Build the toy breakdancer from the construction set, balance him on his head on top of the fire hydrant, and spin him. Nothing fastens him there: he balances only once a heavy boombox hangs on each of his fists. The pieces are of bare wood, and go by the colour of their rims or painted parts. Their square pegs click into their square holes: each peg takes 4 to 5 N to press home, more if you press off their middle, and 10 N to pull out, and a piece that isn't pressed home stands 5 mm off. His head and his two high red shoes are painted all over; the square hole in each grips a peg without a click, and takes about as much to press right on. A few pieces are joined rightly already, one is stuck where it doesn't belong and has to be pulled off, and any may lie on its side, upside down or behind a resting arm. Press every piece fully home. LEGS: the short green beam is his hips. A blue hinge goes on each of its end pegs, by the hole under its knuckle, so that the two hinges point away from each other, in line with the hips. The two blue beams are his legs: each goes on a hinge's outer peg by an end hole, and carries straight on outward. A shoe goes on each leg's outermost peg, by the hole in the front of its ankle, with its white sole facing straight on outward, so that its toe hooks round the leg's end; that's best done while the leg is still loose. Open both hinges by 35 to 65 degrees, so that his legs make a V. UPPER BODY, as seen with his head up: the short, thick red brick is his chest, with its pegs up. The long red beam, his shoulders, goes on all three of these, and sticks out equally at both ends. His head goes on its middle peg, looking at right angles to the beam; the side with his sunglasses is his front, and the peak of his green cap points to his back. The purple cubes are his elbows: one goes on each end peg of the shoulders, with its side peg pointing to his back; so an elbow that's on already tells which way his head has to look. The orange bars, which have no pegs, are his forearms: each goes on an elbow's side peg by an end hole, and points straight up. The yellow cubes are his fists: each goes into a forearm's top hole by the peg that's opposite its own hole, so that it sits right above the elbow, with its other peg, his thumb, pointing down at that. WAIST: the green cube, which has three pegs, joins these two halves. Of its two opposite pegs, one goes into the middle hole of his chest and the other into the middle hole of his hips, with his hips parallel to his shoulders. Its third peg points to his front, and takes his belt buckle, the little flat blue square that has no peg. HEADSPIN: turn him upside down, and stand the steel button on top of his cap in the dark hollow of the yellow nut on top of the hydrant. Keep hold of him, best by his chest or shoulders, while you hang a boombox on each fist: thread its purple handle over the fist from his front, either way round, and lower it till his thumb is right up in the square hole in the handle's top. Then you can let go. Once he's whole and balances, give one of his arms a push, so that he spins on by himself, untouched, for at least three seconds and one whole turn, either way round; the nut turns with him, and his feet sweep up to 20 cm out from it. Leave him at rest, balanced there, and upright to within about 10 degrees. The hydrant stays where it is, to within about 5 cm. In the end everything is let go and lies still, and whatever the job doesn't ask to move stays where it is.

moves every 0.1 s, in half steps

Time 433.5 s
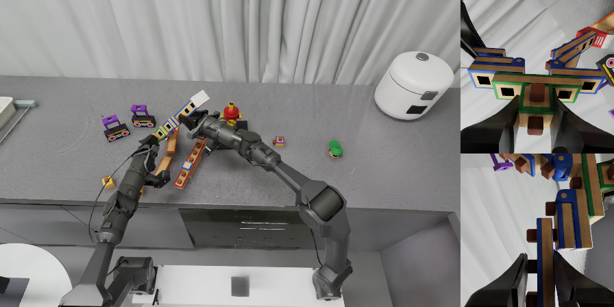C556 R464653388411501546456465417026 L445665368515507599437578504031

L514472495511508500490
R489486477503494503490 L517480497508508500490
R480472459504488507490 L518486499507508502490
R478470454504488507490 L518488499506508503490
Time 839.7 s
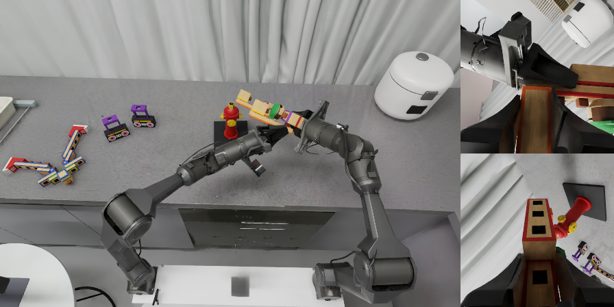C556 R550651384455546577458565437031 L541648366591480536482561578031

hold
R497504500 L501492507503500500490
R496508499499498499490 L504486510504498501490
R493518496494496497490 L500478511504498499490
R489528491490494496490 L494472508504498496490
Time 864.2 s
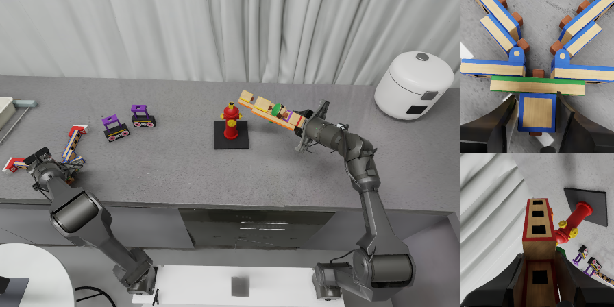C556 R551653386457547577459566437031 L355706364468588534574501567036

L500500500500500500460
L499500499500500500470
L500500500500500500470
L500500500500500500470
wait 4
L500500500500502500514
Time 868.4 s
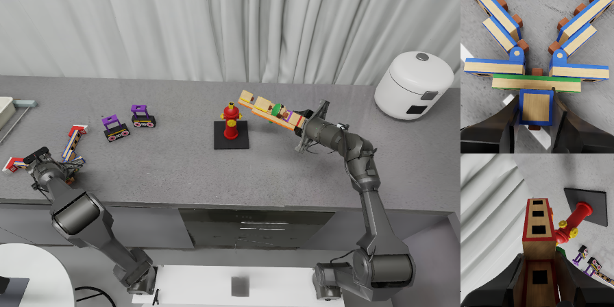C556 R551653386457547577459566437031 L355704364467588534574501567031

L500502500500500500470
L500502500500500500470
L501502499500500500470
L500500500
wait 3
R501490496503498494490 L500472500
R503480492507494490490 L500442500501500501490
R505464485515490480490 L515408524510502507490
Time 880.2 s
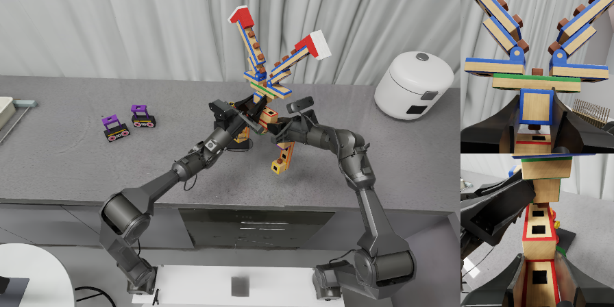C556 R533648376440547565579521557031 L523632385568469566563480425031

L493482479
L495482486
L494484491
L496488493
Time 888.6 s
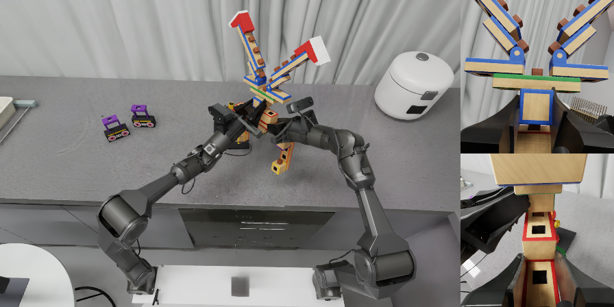C556 R533648376440548565579521557031 L523634383569469565562480424031

L501508499
L503506500
R500496500 L501506501
R501496501 L503504500
R501496501 L503504500
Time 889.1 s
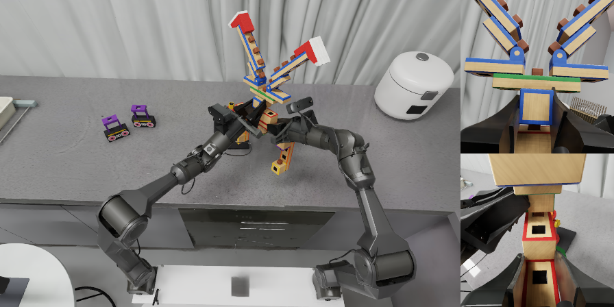C556 R533648376440548564579521557031 L523634383569469565562480424031

R500496500 L503506500
R500496500 L503506500
R501496501 L501504501
R501496501 L503504500
R500496500 L503504500
R500496500 L503506500
R501496501 L503504500
R500496500 L503504500
R500496500 L503504500
R500496500 L503504500
R501496501 L503504500
R501496501 L503504500
R500496500 L503504500
R500496500 L500504500
R501496501 L499504501
R501496501 L497504500497498503490
R500496500 L496504501
R500496500 L496506501
R500494500 L497502500
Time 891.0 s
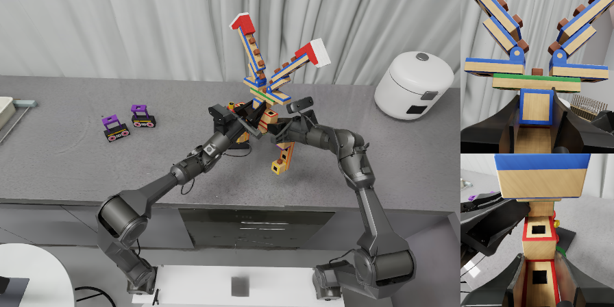C556 R533648376441548565579521557031 L523635383570471566563480425031

R500496500 L494496500
R500496500 L494496500
R500496500 L494496500
R499496499 L496496501
R499496499 L496496501
R499496499 L494496500
L496496501
R500496500 L496498501
L496496501
L496496501
L496496501
L496496501
L496496501
L496498501
L496498501
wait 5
R500494500503500500490 L499508501497498500490
R501490501504502501490 L500518503
R503476503507504504490 L506534506493498504490
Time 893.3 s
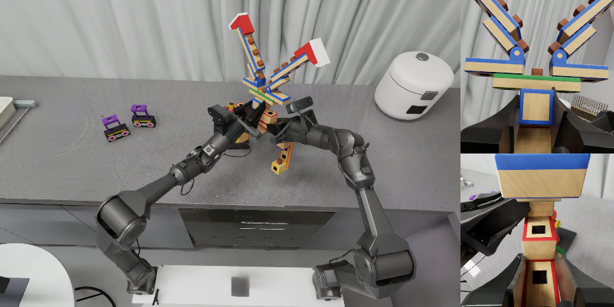C556 R532648376440548564579521558031 L523635383569471566563480425031

R504464504511504506490 L513550510490500507490
R506454506515506507490 L515562513487500510490
R507446504517506509490 L517568514486500514490
R507442504518508510490 L521574516484500515490
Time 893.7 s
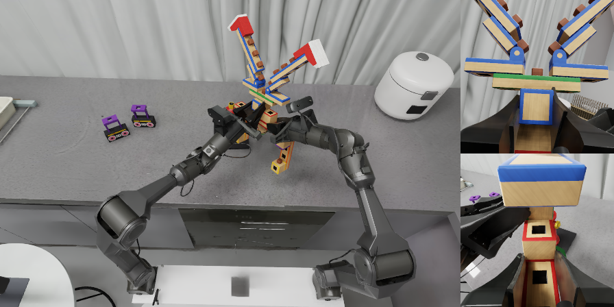C556 R532648376440547565579521557031 L523636383569472566563479425031

R507438504520508509490 L521578519484500515490
R508436506522508509490 L524584519483500517490
R508432506524508510490 L524588519481500518490
R508428506524508510490 L525594520481500518490
R508424506524508510490 L526596522480500519490
R510422507525508512490 L526600522480500519490
R510420507525508512490 L528604523478500521490
R510420507527510510490 L529604522480500522490
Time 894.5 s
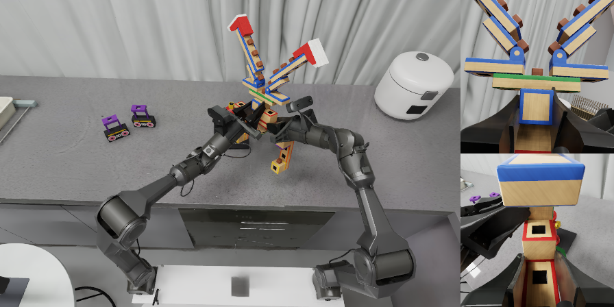C556 R532648376440547565579521557031 L522636383569471566563479425031

R510420507525510512490 L529602522480500522490
R508420506527510513490 L529602522480500522490
R511420506527510513490 L529604522480500522490
R511422506525510512490 L529604522480500522490
R511422506525510512490 L529602522480500522490
R511422506525508512490 L529604522480500522490
R510422507525508512490 L529604522480500522490
R508444509520508509490 L524574519484500515490
R507462510514506506490 L518548516490500510490
R505474511510506504490 L517532514493500507490
R505474511510506504490 L517532514493500507490
R503484511507504502490 L514520512496500504490
R503494511504502501490 L513508510497500500490
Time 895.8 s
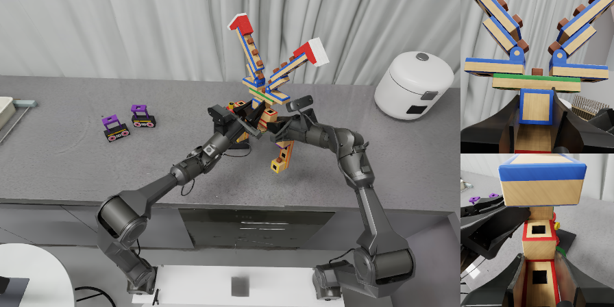C556 R532647376440547565579521557031 L522635383569471567563479426031

R503500511503502500490 L511500509499500499490
R501504510501502499490 L508494506
R500508508499502499490 L507490504500500497490
R500514508 L506486503501500496490
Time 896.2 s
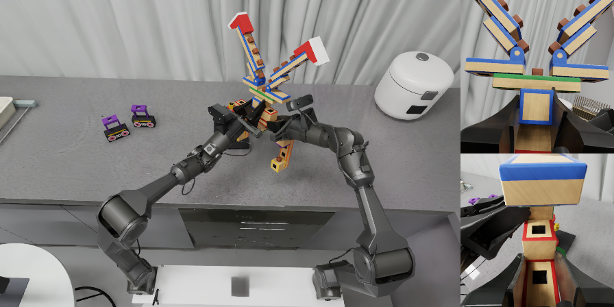C556 R532647377441547566579521557031 L523635384569471567564479426031

R501518510497500497490 L506480503503502494490
R501522510496500496490 L504476501504502493490
R500526508493500496490 L503470500506502492490
R500526506493500496490 L503470497506502492490
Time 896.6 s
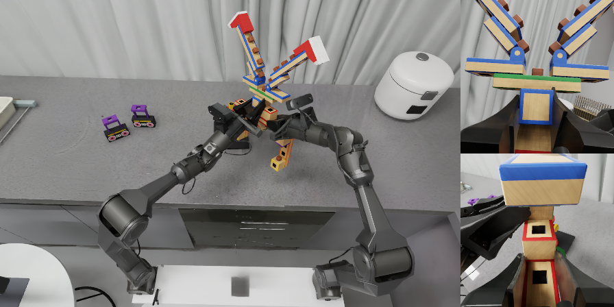C556 R532647378441546566580521557031 L523635385568471567564479426031

R501526504493500496490 L503470494506502492490
R501526504493500496490 L503472494506502492490
R501526504493500496490 L503472494504502493490
R500526503493500496490 L503472494506502492490
R500526503493500496490 L503472494506502492490
R500526503493500496490 L503472494506502492490
R501526504493500496490 L503470494506502492490
R500526503493500496490 L503470494506502492490
R500524503494500497490 L504470493506502492490
R500524503494500497490 L504470493506502492490
R500524503494500497490 L503470492506502492490
R501524501494500497490 L503470492506502492490
R501524501494500497490 L504470493506502492490
R500524503494500497490 L504468493506502492490
R501524501494500497490 L503470492506502492490
R501524501494500497490 L503470492506502492490
R500524503494500497490 L504470493506502492490
R500524503494500497490 L503470492506502492490
R501524501494500497490 L503470492506502492490
R501524501494500497490 L503468492506502492490
R501524501494500497490 L504470493506502492490
R501524501494500497490 L503470492506502492490
R501524501494500497490 L503470492506502492490
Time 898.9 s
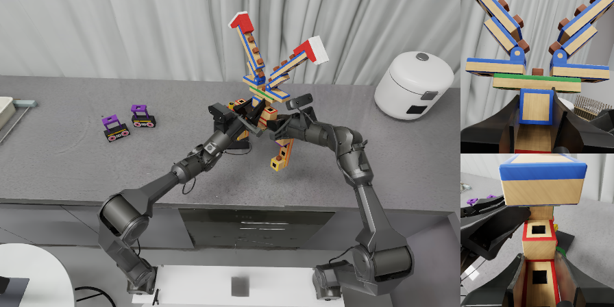C556 R532648378441547566580521556031 L523635385568472568564479426031

R501522501494500497490 L503468492506502492490
R500518500496498496490 L503466492506502492490
R500516500 L502464490507502490490
R500516500 L502464490507502490490
R500514500 L502464490507502490490
R499496499500500500490 L507482496503502494490
R497478497506500503490 L511500500500502497490
R496466496508500506490 L515514505497504500490
R496454496511502509490 L520528506494504503490
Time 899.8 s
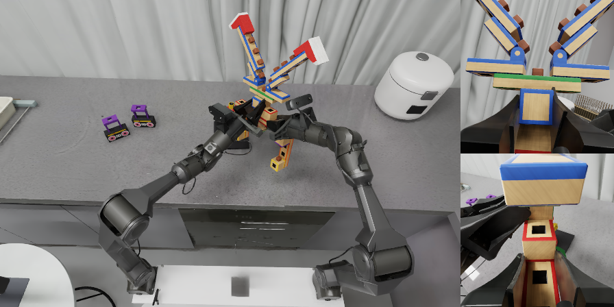C556 R532648378441547566580522556031 L523636385568473568564479427031

R496456496511502509490 L520526506494502503524
R496456496510500507490 L520524506496502504524
R499456496511502509490 L517524506496502504520
R499456496511502509490 L515518505
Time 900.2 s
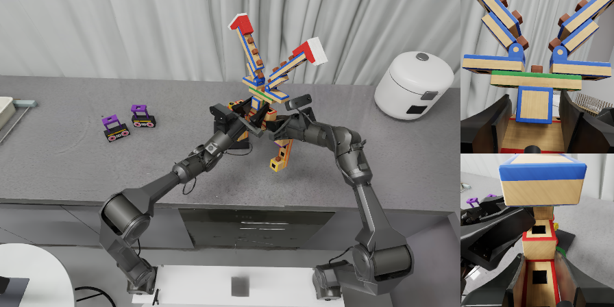C556 R532649378441547566580522556031 L523637386568473568564478427054

R499456496511502509490 L515518505
R499456496511502509490 L515518505
R499456496511502509490 L514516503
R499456496511502509490 L514518503
R500458494510502507490 L515518505
R501460496511502506490 L509522497
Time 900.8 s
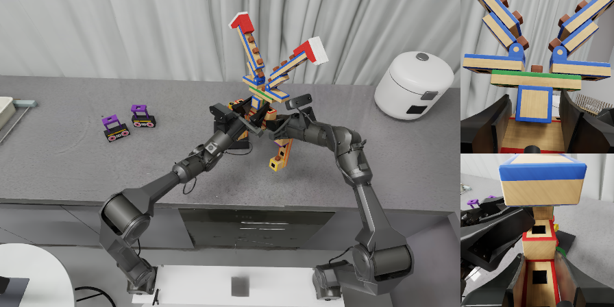C556 R532648379441546566580523556031 L523636386568473568564478427054

R501464496510502504490 L500526492
R501466496510500504490 L488534479494502503500
R501468496508500503490 L481536471494502503500
R500472494508500503490 L485530479
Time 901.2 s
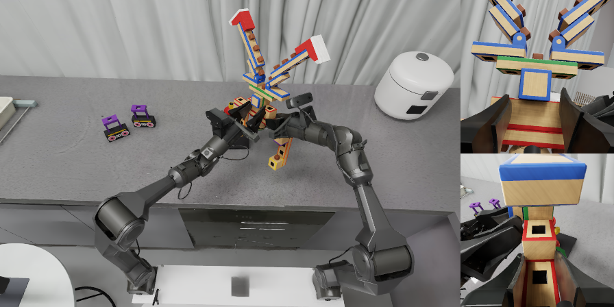C556 R531646378440544567579523556031 L521639382569475568564478427054

R501476496507500502490 L485524481
R501484496 L485510481
R500492497 L483504480
R501494499 L485502484
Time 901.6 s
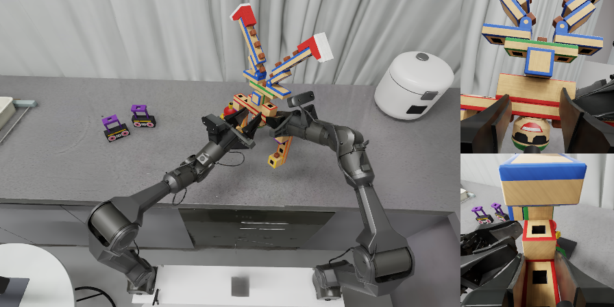C556 R531644378440542567579523556031 L518641379569476568564478427054

R503496497 L489504488
R503496497 L490506490
R503496497 L492508491
R503496497 L489510491
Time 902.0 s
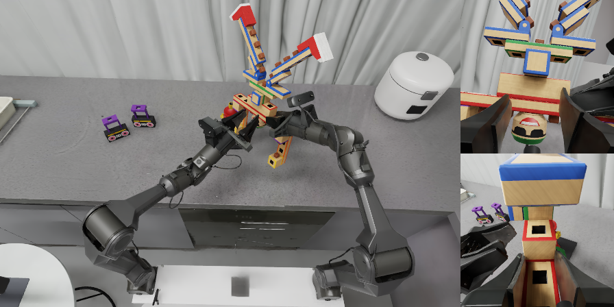C556 R531643378440542567579523557031 L516641376569475568564478426054

R503496497 L492508494
R503496497 L496506499
R503496497 L501506501
R501496499 L503508503
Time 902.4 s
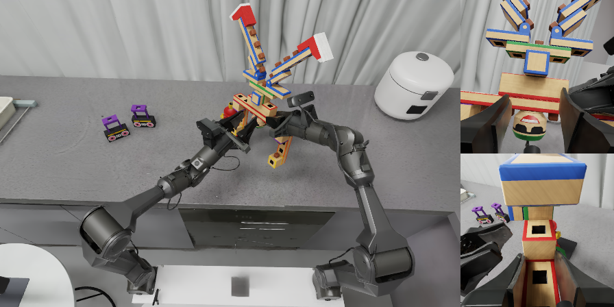C556 R531643378440542568579523557031 L515641375569475568564478426054

R501496499 L503508503
L503508503
L503508503
L503508503
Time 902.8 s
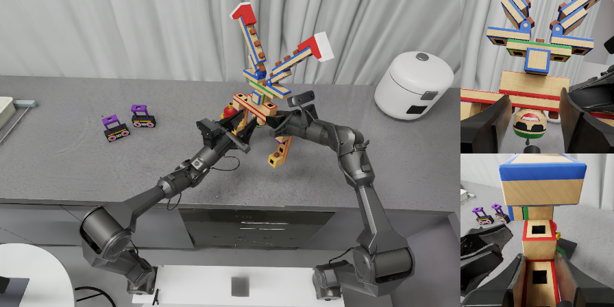C556 R531643378440542568579523557031 L515641375569475568564478426054

L503506503
L504508504
L504508504
L504508504
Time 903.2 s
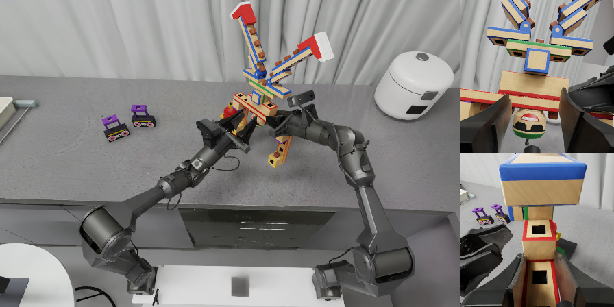C556 R531643378439542568579523557031 L515641375569474567564478426054

L504508504
L503508506
L503508506
L503506503
L503504503
L503504503
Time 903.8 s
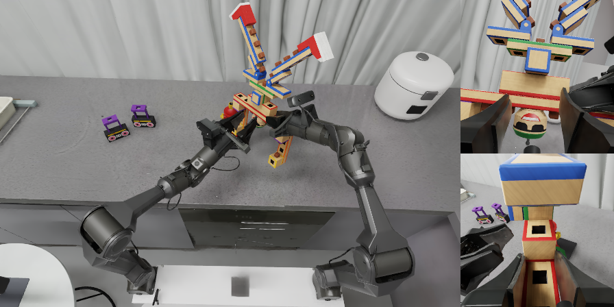C556 R531643378440542568579522557031 L515641375569475567564478426054

L501504504
L501504504
L501504504
L503504503
L503504503
L501504501
L501504504
L500504503
R513480504508502500490 L491504520499492501540
R525460509514504500490 L481504535497482506540
R544434516525508500490 L464506560494470508530
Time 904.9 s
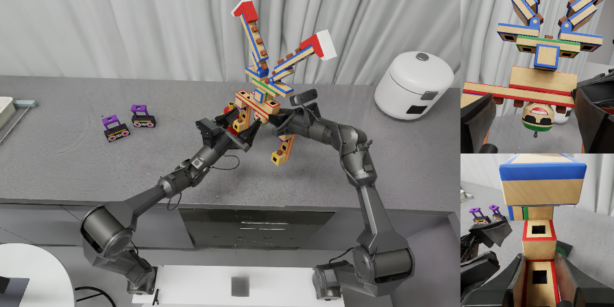C556 R534640379441540570580518557031 L513642378567476571567478429092

R553412518531510501490 L450506578490460513511
R540412530534504501490 L443512582486458517500
R523420541535498499490 L442518581481460518500
R495446561531490498490 L445528573477466522500
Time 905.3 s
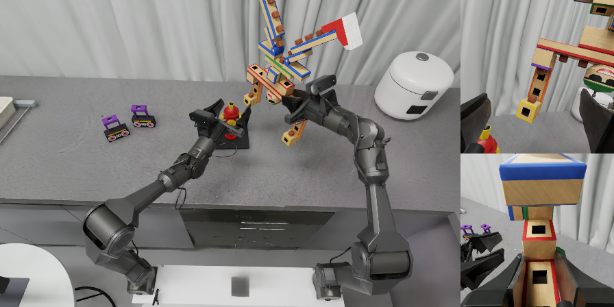C556 R540624384442525578581504559031 L505644390550487585583479448099

R476470579528484498490 L448536564474472525500
R457496588521482499490 L451546550471482531500
R446508588520480500490 L454550539470492535500
R431522572511480503490 L459552523470504538500
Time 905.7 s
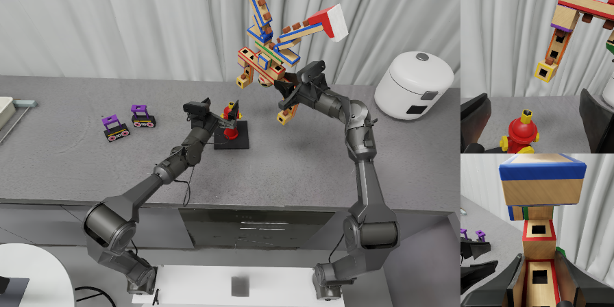C556 R534624398436518575575493566031 L496651399540509591591484461099

R418528554507478504490 L462550509471512539500
R410532534503478506490 L466542491474522536500
R408532522498478507490 L468532478477528534500
R418526513498480507490 L479512467484532527500
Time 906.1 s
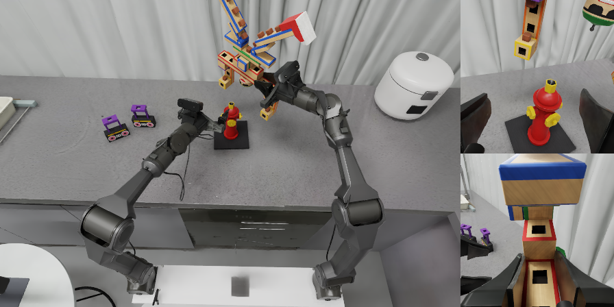C556 R521633407428518568567491574031 L488660400544531584589495455099

R428520503498482507490 L489498463488532520500
R448514495496488507490 L499490462493530513500
R465508489496490507490 L506488463494528508500
R478498485496492507490 L510486468497524503500
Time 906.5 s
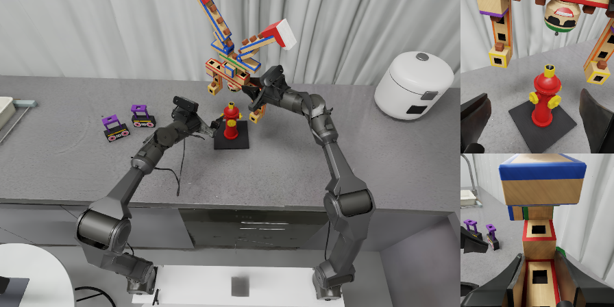C556 R513641410426520564564492577031 L485661397550539577583501445099

R486494483496494507490 L512484472497520500500
R489490480496494507490 L515484475497516497500
R489488477496494507490 L516484476497514497500
R488488476496494507490 L517484478499512496500
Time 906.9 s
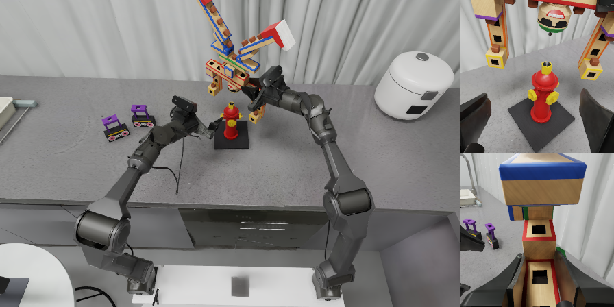C556 R513642410426520564564493577031 L485660396553540575581502442099

R488486476496494507490 L516484479497510494500
R488486476496494507490 L515486480497510494500
R488486476496492507490 L516488482497510494500
R488486476496492507490 L516488482497510494500
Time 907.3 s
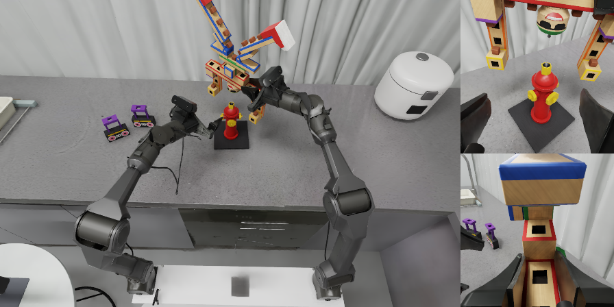C556 R513642410426520564564493577031 L485660396553540575581503441099

R488484476497494506490 L517488481497510494500
R489482474498494507490 L516490482496508496500
R488480473498494507490 L516490482496508496500
R488482473498492507490 L516490482496508496500
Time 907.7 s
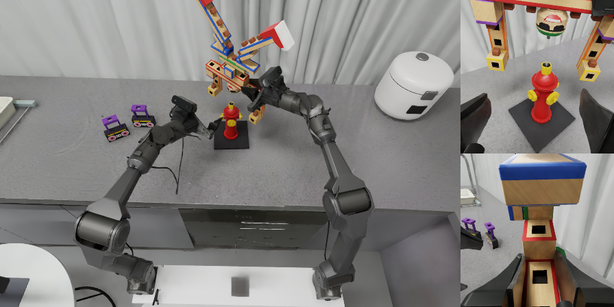C556 R513643411426520564564493576031 L485660396553540575581503441099

R489480472497492508490 L516488482497508494500
R489480472497492508490 L516488482497508494500
R489480472496492507490 L514488483497508494500
R489482472497494506490 L514488483496508493500
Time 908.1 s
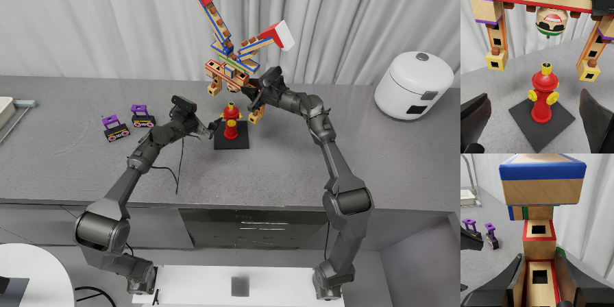C556 R513642411426520564564493577031 L485660396553540575581503442099

R489482472497492506490 L516490482496508493500
R489482472497492506490 L516488482496508493500
R489480472497492506490 L517490483496508493500
R489482472497492506490 L516490482496508493500
R489482472497492506490 L516490482497508494500
R489480472497492506490 L516490482496508496500
R489482472497492506490 L514490483496508496500
R489480472497492506490 L514490483497508494500
R489482472497492506490 L516490485497508494500
R489482472497492506490 L517490483496508493500
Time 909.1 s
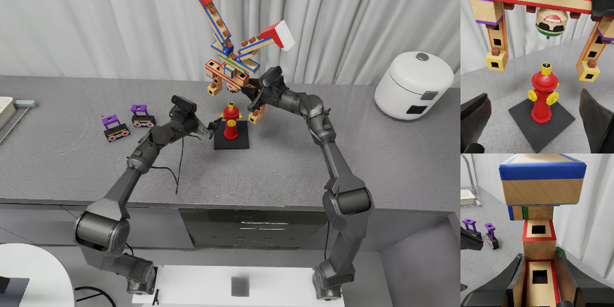C556 R513642411426520564564493577031 L485660396553540575581503442099

R489480472497492506490 L514490483497508494500
R489480472497492506490 L514490483496508496500
R489488474497492506490 L514490483496508496500
R488492476494492506490 L517490483496508493500
R489498477493492504490 L517490483497508494500
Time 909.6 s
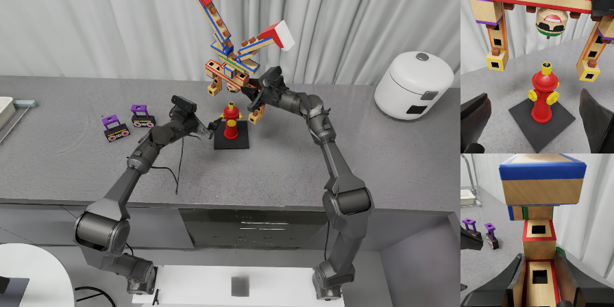C556 R513643411426520564564493577031 L485660396553540575581503442099

R489498477493492504490 L516490485497510494500
R488496476494492506490 L516490485496508493500
R489492474496492504490 L517490483496508496500
R489490472496492504490 L517492483496510496500
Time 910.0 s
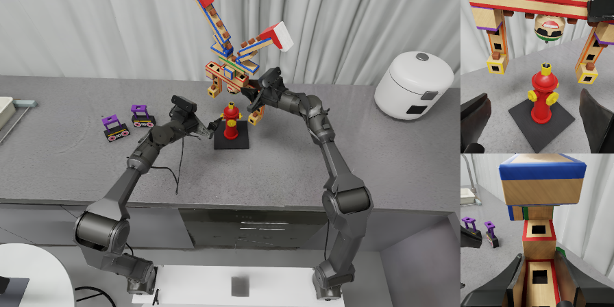C556 R513644411426521564564494577031 L485660396553539575581503441099

R489486472496492504490 L514490483496508496500
R489486472496492504490 L516490482496508496500
R489486472497492506490 L517490483496508493500
R489486472497492506490 L516490485496508493500
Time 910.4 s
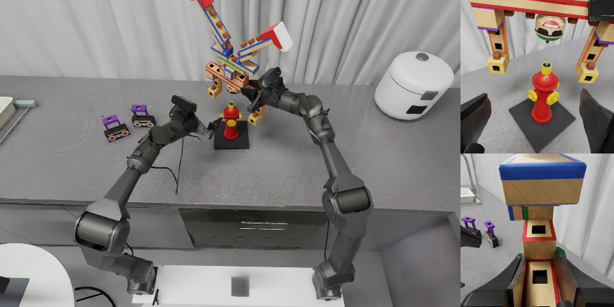C556 R513645411426521564564494577031 L485660396553540575581503442099

R489486472497492506490 L516490485497510494500
R489482472497492506490 L517490483496508493500
R489480472497492506490 L517490483496510496500
R489480472496492507490 L517492483496508496500
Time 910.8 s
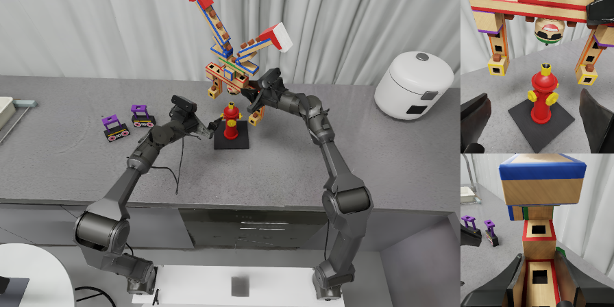C556 R513645411426522564564494577031 L485659396553539575581503441099

R489480472497492506490 L516492482496508496500
R489480472497492506490 L514492483496508496500
R489480472497492506490 L514492483496508496500
R489480472497492506490 L514492483496508496500
R489480472497492506490 L514492483496508496500
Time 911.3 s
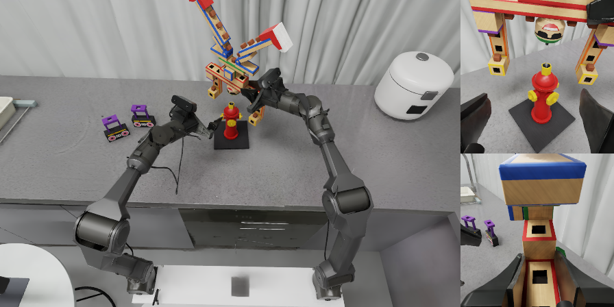C556 R513645411426522563564494577031 L485659396553539575581503441099

R489480472497492506490 L514492483497508494500
R489480474497494506490 L514490483496508493500
R492482477500496506490 L514492486497508494500
R495484486 L514494486496508496500
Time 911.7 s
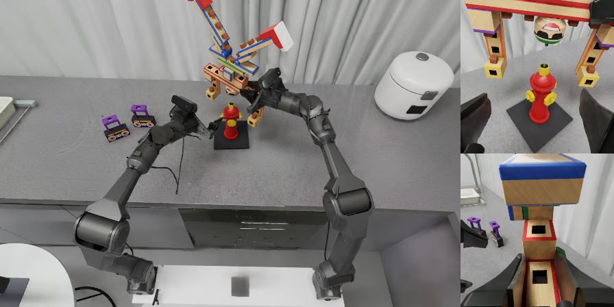C556 R512643409424521562562496578031 L485659395554539575581502441099

R496490490 L513494488497508497500
R497496494 L513494488497506497500
R497498494 L512494489497506497500
R497496494 L512492489497506497500
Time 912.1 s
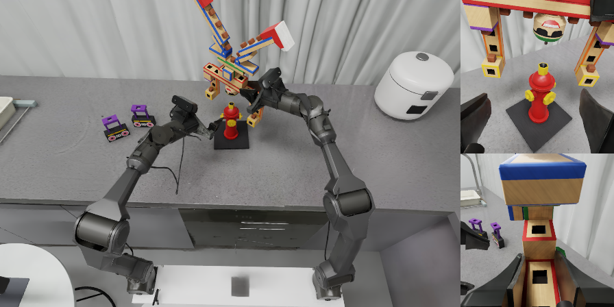C556 R512643409424521562562496578031 L485659395554540574580502440099

R497496494 L510492490499506496500
R497496494 L512494489497506497500
R497496494 L512494489497506497500
R497496494 L512494489496506496500
R496508499497498500490 L512494489497506497500
R494518500494498500490 L512494489497506497500
R494522500494498500490 L512494489497506497500
R494522500494498500490 L510494490497506497500
R493524501494498500490 L510494490499506496500
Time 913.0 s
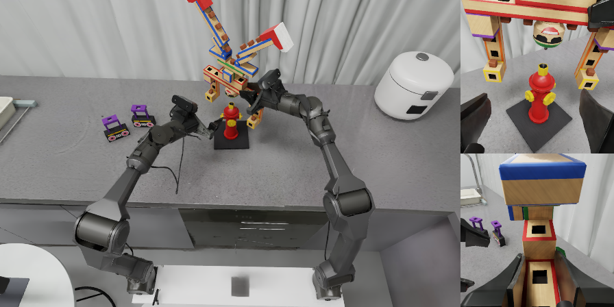C556 R512645408424522561562498578031 L485659395554540574580502440099

R493522501494498500490 L512494489499506496500
R493524504494498500490 L512496489497506497500
R493526504493498498490 L512496489497506497500
R494528506493498498490 L510496490496506496500
